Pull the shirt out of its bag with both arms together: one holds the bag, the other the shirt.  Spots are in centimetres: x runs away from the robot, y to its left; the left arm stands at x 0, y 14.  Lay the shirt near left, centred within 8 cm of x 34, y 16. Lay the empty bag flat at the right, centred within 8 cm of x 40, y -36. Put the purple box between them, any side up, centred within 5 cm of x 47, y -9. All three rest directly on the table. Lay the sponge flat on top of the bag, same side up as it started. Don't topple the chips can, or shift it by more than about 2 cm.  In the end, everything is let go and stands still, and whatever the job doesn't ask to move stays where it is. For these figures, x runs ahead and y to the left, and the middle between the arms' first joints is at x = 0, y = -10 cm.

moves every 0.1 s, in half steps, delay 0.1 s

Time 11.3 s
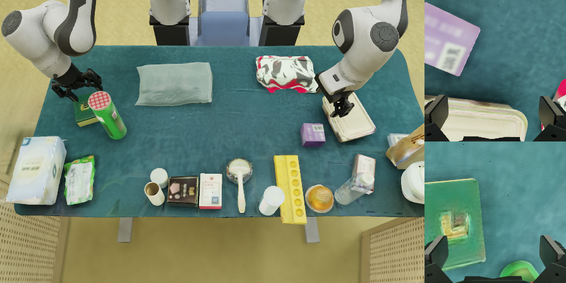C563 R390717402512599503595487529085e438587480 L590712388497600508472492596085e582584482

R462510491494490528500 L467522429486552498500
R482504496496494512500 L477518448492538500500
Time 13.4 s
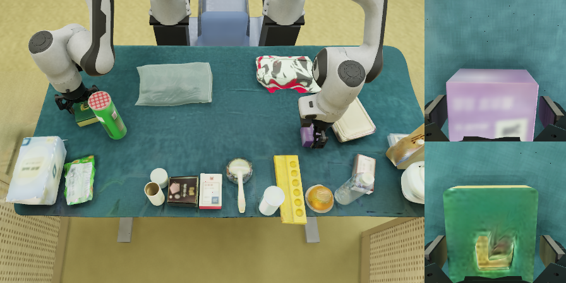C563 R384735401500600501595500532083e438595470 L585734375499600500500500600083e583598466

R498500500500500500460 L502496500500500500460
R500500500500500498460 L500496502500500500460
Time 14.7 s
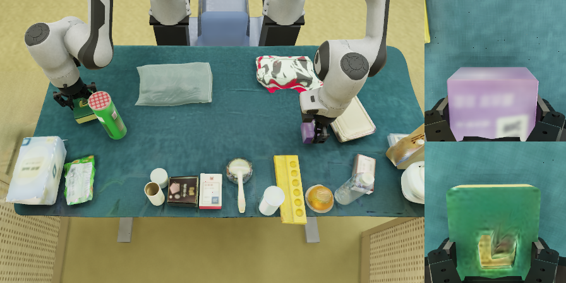C563 R388724402500600500592500539059e440588477 L581722376499600500499500600067e580592472

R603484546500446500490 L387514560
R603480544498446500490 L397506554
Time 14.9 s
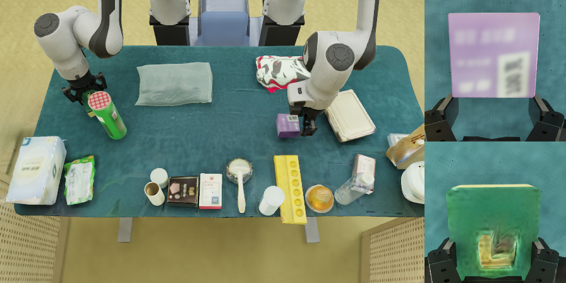C563 R397723406500600501584499554059e442585482 L571724381499600501500499600061e577590474

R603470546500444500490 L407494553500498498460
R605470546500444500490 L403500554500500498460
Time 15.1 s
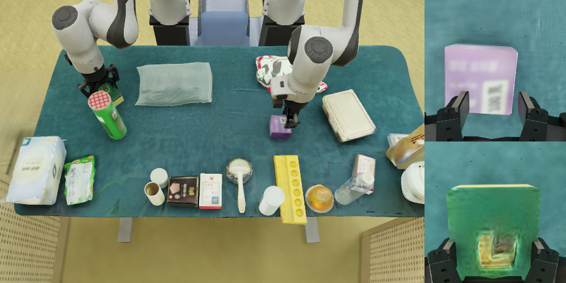C563 R411720411500600501567499575059e445579490 L558724389499600501499499600041e573587478

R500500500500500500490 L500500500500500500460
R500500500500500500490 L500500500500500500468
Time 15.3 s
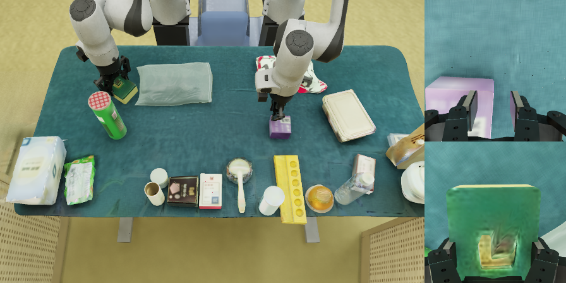C563 R417718414501600500561499579059e446578494 L551724392499600501500499600028e571587479

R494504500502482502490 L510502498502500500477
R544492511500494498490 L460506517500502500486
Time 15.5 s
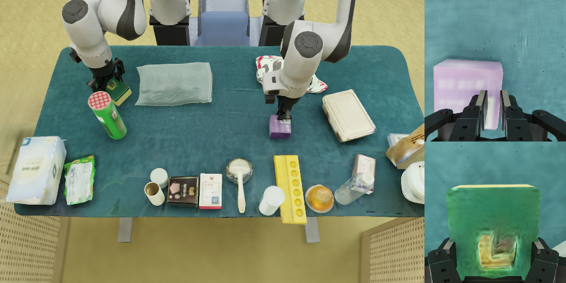C563 R413719413500600501559499581059e445578493 L556723390499600501499499600009e572587479

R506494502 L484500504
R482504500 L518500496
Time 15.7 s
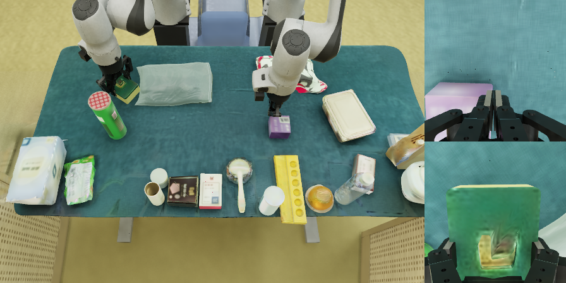C563 R417718414500600501558499581059e446577495 L551724392499600501499499600001e571586479

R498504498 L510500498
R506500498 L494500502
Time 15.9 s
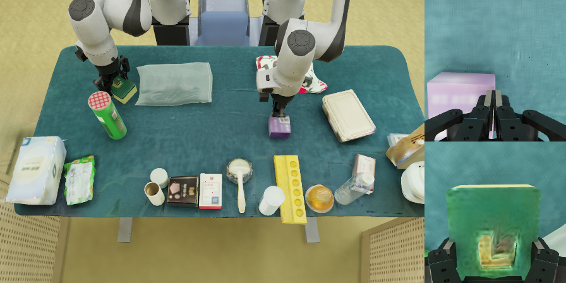C563 R417718414500600501558499582059e446577494 L552724391499600501500499600001e571586479

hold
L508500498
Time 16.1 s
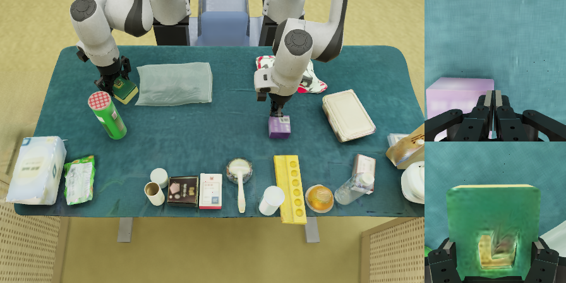C563 R417718414500600501558499581059e446577494 L552724392499600501500499600001e571586479

L504500498
hold
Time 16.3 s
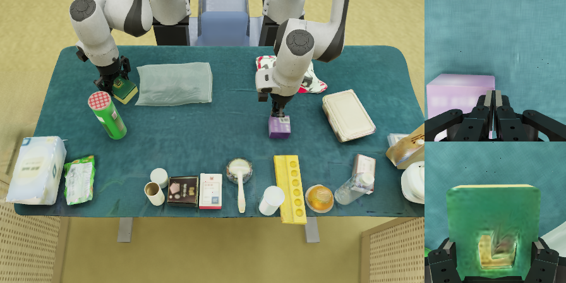C563 R417718414500600501558499581059e446577494 L552724391499600501500499600001e571586479

hold
hold
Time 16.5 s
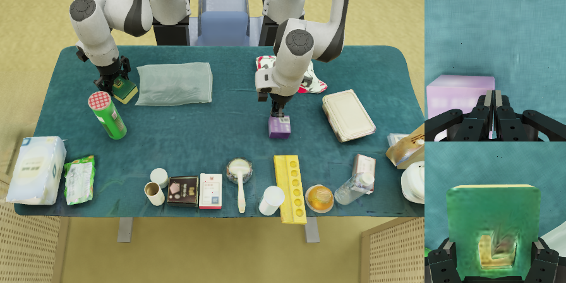C563 R417718414500600501558499581059e446577494 L552724391499600501500499600001e571586479

hold
hold
R546488519500474500490 L504472496500500500540
